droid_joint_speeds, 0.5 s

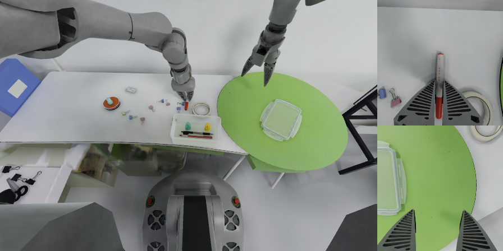R joints 54 -28 -138 -50 12 37 57, 635 -291 110, 9 -6 -99, 60 80 0, 106. L joints -40 22 116 -74 -152 30 44, 592 34 18, 22 -11 -97, -9 -99 9, 15. Base. Head 0 57. Camera 45 25 607, 54 0 -84, 0 -100 0

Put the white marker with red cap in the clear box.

[0.00, 0.00, 0.00, 0.00, 0.00, 0.00, 0.00, 0.10, -0.04, 0.00, 0.01, -0.03, -0.03, 0.00, 0.02, 0.93, 0.000, 0.000, 0.000, 0.00, 0.00]
